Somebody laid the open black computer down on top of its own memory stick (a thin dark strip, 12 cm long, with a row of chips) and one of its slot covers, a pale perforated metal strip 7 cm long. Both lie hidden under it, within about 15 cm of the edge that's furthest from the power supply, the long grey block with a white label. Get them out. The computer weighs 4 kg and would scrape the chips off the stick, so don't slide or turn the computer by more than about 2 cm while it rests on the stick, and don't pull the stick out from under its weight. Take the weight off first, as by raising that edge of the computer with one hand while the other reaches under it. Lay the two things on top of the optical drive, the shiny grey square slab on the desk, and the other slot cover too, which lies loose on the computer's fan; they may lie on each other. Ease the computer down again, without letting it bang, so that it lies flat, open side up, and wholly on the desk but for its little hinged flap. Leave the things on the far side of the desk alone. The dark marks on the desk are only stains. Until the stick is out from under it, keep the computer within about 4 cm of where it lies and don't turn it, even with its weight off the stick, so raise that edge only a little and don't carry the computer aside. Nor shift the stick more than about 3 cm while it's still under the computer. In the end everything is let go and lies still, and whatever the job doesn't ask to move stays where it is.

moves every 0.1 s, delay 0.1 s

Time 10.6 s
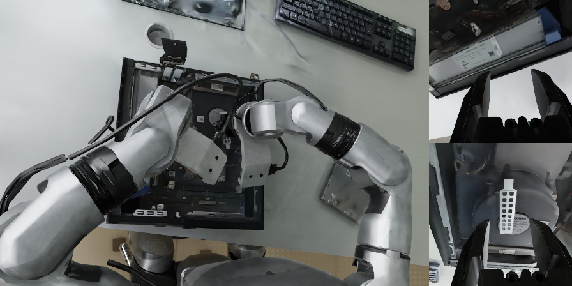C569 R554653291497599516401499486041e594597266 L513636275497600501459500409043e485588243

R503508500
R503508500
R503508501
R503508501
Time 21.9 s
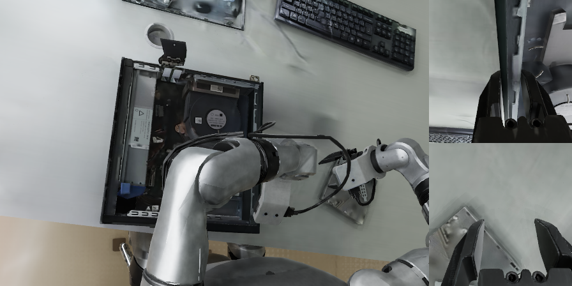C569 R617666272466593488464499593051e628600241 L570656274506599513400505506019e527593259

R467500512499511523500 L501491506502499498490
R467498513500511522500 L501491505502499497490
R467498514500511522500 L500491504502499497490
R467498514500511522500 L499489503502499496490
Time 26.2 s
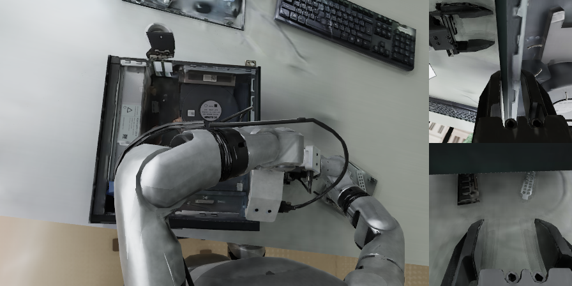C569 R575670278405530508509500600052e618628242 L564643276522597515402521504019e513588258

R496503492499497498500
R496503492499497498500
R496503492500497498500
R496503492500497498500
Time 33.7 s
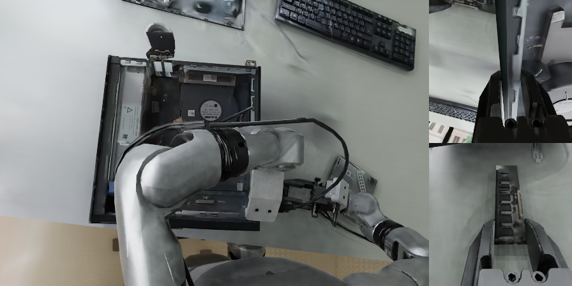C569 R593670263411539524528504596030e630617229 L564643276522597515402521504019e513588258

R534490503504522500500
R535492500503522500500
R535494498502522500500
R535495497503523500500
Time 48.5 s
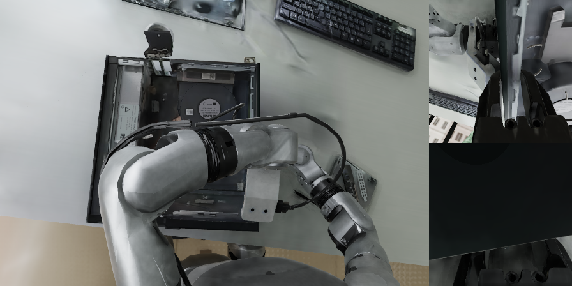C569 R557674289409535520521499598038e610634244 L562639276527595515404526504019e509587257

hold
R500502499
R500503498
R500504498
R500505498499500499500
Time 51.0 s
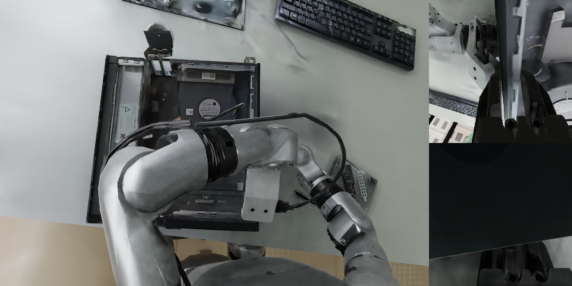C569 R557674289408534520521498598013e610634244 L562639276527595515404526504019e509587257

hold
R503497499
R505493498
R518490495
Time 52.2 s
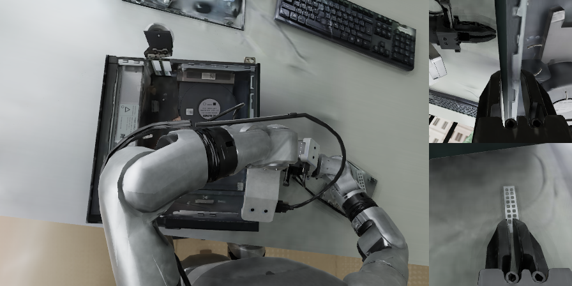C569 R578671282411538524527503596004e622628236 L562639276527595515404526504019e509587257

R500500500500500500504 L500500500
R500500500500500500504
R505503498
R507499496
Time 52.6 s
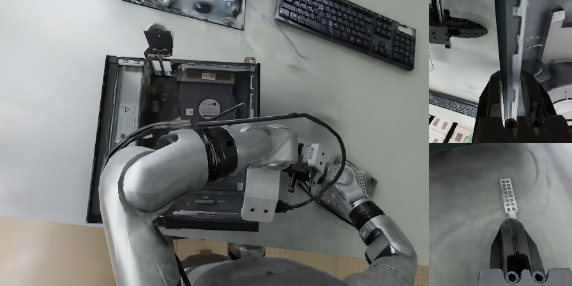C569 R582671281412539529533504594000e625627233 L562639276527595514404526504019e509587257

R499495501
R499495501
R500496502
R500496501
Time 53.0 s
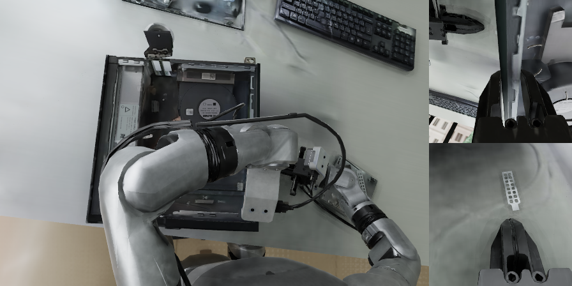C569 R583672280413540529533504594000e626626231 L562639276527595514404526504019e509587257

R500496501
R500497501
R500498501
hold
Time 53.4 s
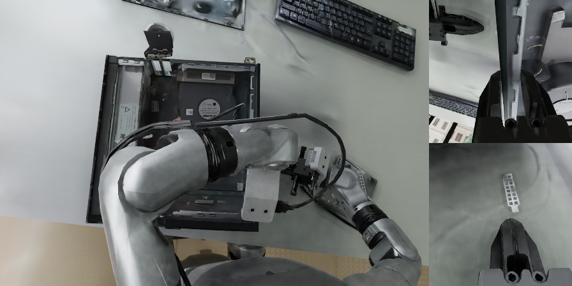C569 R582671280413539529533503594000e626626231 L562640276527595514404526504019e509587257

hold
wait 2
R498500501500500500538
R496501502500499500538
R493501503500498500526
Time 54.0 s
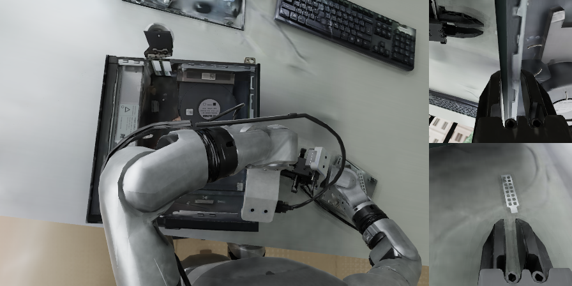C569 R582670280413538530533503594021e626626231 L562640276527595514404526504019e509587257

R492502503500498499507
R493503501
R492504500500497499500
R490502501500496499500
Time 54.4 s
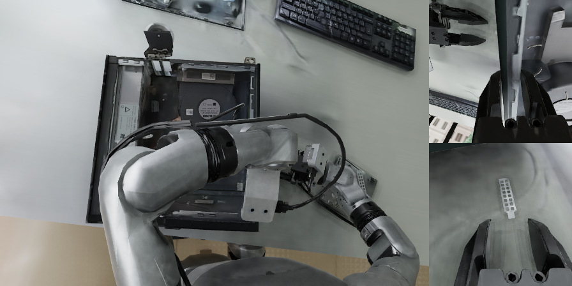C569 R581670282412538530533502594037e625626232 L562640276527595514404526504019e509587257

R491503502500497499500
R492504500499497498500
R491504500
R491503501
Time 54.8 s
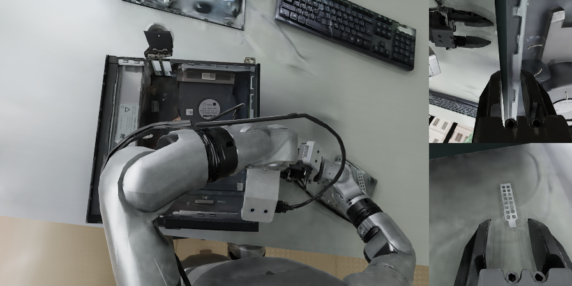C569 R578671283412539528531502595037e624627234 L562640276527595514404526504019e509587257

R490502501500497500500
R490502501500497500500
R494503500
R494503500500497498500
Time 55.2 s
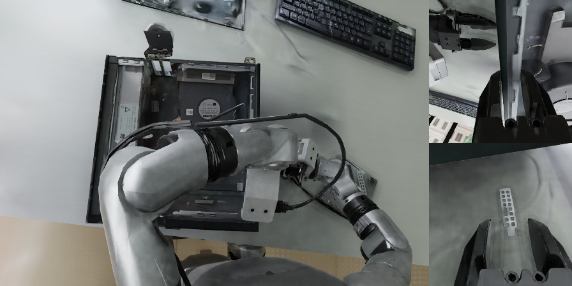C569 R576671284412538527530501596037e623628235 L562640276527595514404526504019e509587257

R493503501500497498500
R491503501500497499500
R492503501
R492503501500497499500
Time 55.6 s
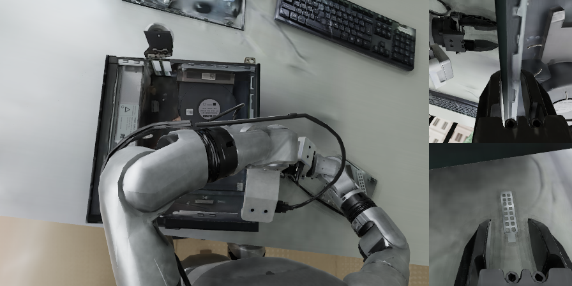C569 R574671284411539525528501596037e622628236 L562640276527595514404526504019e509587257

R491503501500497498500
R491503501500497498500
R491503501500497499500
R490502501500497500500
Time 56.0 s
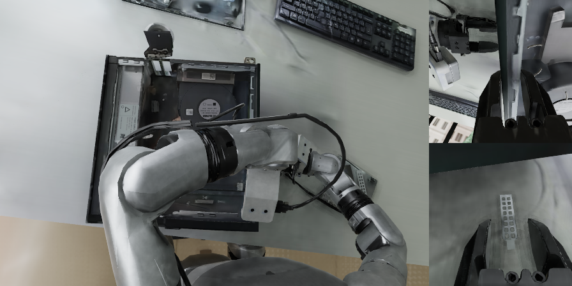C569 R571671285411539524526500597037e621628238 L562640276527595514404526504019e509587257

R491502502
R491502501500497499500
R491503501500497498500
R491503502500497498500
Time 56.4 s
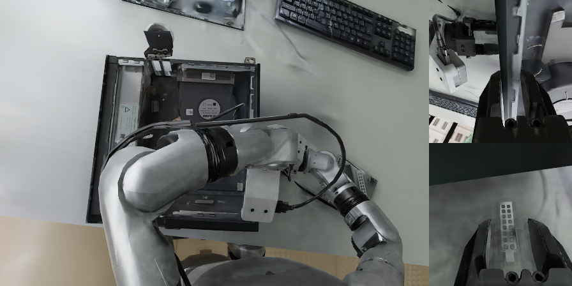C569 R569671286411539522524500597037e619629239 L562640276527595514404526504019e509587257

R494502501500497499500
R496503500
R497504499
R497504499
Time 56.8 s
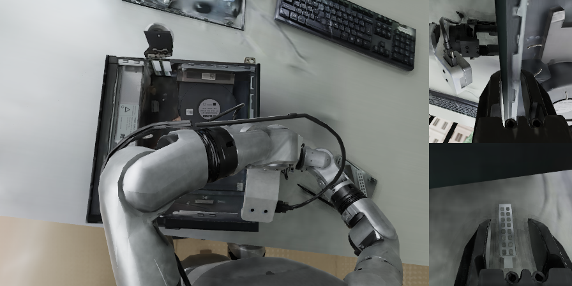C569 R568672287411540522523500597037e618630240 L562640276527595514404526504019e509587257

R497504499
R497504499
R497504499
R497504499
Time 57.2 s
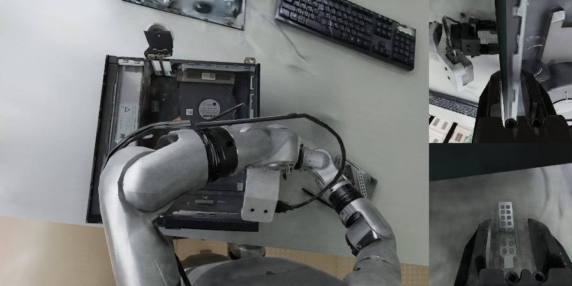C569 R568673287411540522523500597037e617630241 L562640276527595514404526504019e509587257

R497504499
R497504499
R497504499
R497504499
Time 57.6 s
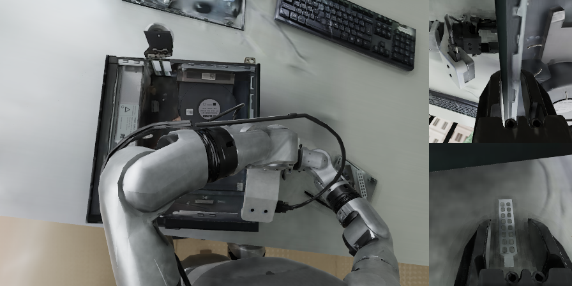C569 R568675287411540522524500597037e616631241 L562640276527595514404526504019e509587257

R497504499
R497503499
R497503498
R500500500500500500500
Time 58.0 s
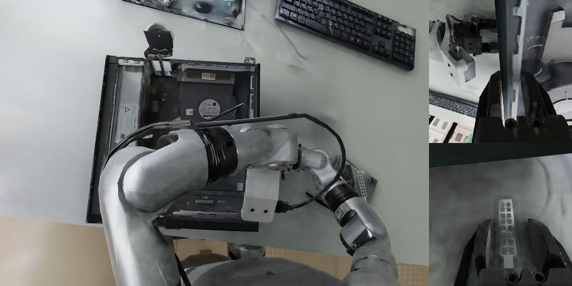C569 R567675287410539521523499597037e615632241 L562640276527595514404526504019e509587257

hold
hold
hold
R499500500500500500494
R499501499500499500494
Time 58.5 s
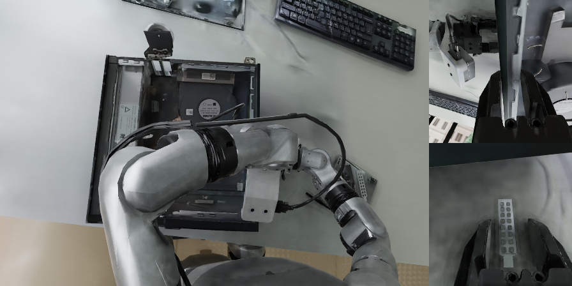C569 R568675287410539522523499597036e615632241 L562640276527595514404526504019e509587257

R499500500500499500488
R500501500500500500488
R499501500500500500488
R499500500500500500488
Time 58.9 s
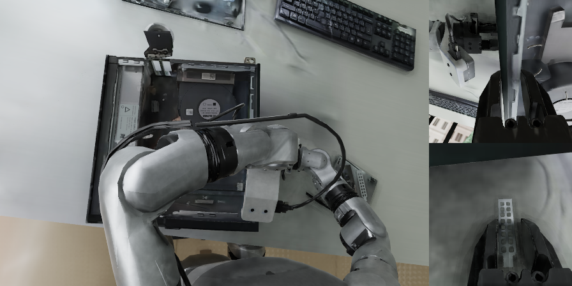C569 R568675287410538521523499597021e615632241 L562640276527595514404526504019e509587257

R499500500500500500489
R500500500500500499492
R500500500500500499493
R500501499500499500495
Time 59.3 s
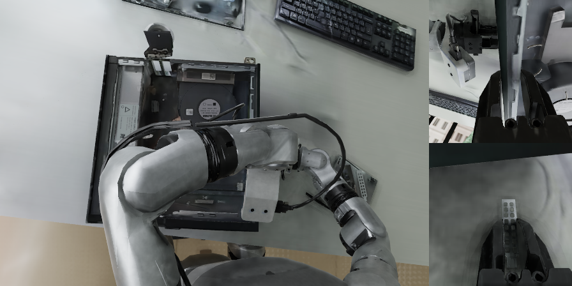C569 R567675287410539522523499597013e615632241 L562640276527595514404526504019e509587257

R500501499500499500495
R500500499500500500504
R500500499
hold
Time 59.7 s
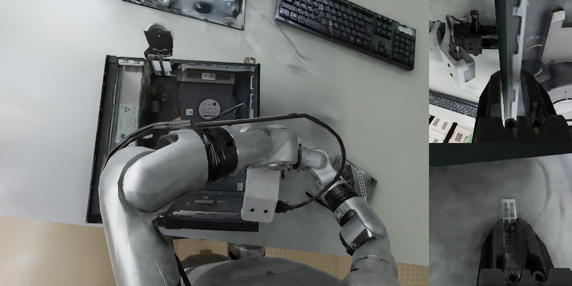C569 R567675287410539522523499597013e615632241 L562640276527595514404526504019e509587257

hold
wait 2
R503497499
R505494499
R518490496
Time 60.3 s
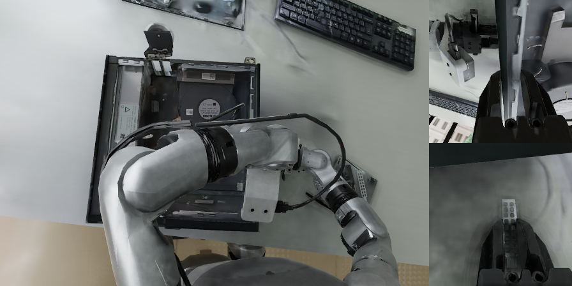C569 R568675287410539521523499597013e616631241 L562640276527595514404526504019e509587257

R529487495499500501500
R525488497
R525487497
R532488495500502502500
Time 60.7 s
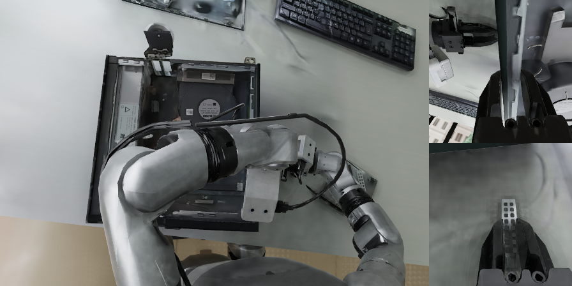C569 R576672284410540519522501598013e620628238 L562640276527595514404526504019e509587257

R531489496500503501500
R530490495501510502500 L501500500
R532492493501517501500 L502501500
R534490491502521502500 L502502500
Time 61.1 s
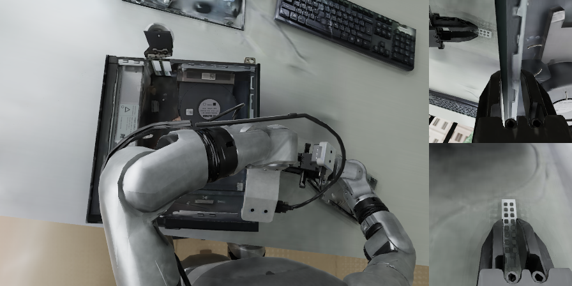C569 R588670280412541525528503596013e625626233 L562640276527595514404526504019e509587257

R532488493503522502500 L503504500500500501490
R533489494503523502500 L504506500500500502490
R534489494503523501500 L505508500500500503490
R533490494504523501500e506490471 L506509500500500504490
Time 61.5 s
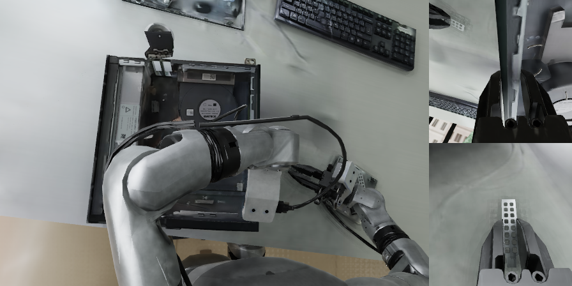C569 R600669275422541547552503585013e631620222 L563641276525596515403525504019e510587258

R533490494504523501500e504491472 L506510500500500504490
R533491495504523500500 L505510500500500504490
R532492495503522500500 L505510500500500504490
R532494493503523500500 L505511500500500504490
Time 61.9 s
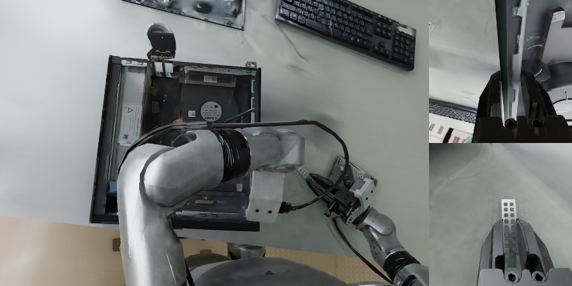C569 R611668271437540567573502568013e632617212 L565644276520597515402520504019e514588259

R533495491502523500500 L505511500500500504490
R533495490502523499500 L505511500500500504490
R533495490502523499500 L505511500500500505490
R532497490502521499500 L504511500500500505490
